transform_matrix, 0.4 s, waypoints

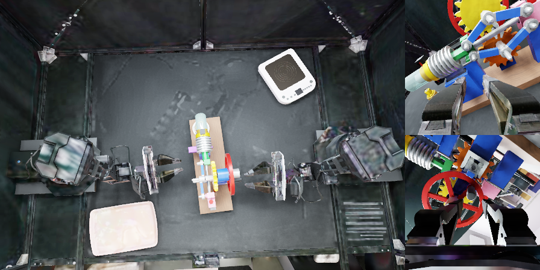R -79 -120 115, -9 100 1, -86 -8 -50, 27. L -27 99 102, 9 -100 1, -86 -8 -50, 19. Camera -158 24 1053, 23 -1 -97, -4 -100 0
right matrix: 0.497 -0.862 -0.095 -0.079 0.059 -0.076 0.995 -0.120 -0.866 -0.500 0.013 0.115; gripper: 0.027
left matrix: -0.500 -0.861 0.092 -0.027 -0.040 -0.084 -0.996 0.099 0.865 -0.501 0.008 0.102; gripper: 0.019

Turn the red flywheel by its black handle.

right matrix: 0.497 -0.862 -0.100 -0.077 0.050 -0.086 0.995 -0.140 -0.866 -0.500 0.000 0.113; gripper: 0.028
left matrix: -0.499 -0.863 0.083 -0.027 -0.042 -0.072 -0.997 0.099 0.866 -0.500 0.000 0.102; gripper: 0.020
